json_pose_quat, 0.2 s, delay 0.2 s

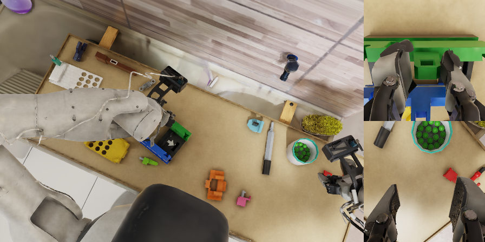R 388 -329 208, 30 30 -91, 71 -71 0, 58. L 373 133 134, 32 -11 -94, -25 -97 3, 29. Camera 189 1 1060, 19 8 -98, 40 -91 0
{"right": {"position": [0.388, -0.329, 0.208], "rotation": [0.084, -0.902, -0.373, -0.199], "gripper": 0.058}, "left": {"position": [0.373, 0.133, 0.134], "rotation": [0.037, 0.977, -0.121, 0.169], "gripper": 0.029}}

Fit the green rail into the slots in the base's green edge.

{"right": {"rotation": [0.085, -0.902, -0.373, -0.199], "gripper": 0.059}, "left": {"position": [0.369, 0.134, 0.129], "rotation": [0.036, 0.978, -0.123, 0.162], "gripper": 0.000}}
